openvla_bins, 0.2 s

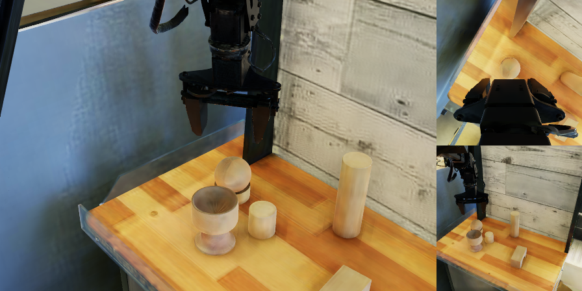R 12 -22 601, 3 77 64, 97 13 -21, 55. Camera 416, 0 -83 -55

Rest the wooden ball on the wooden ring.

127 130 130 128 128 128 254
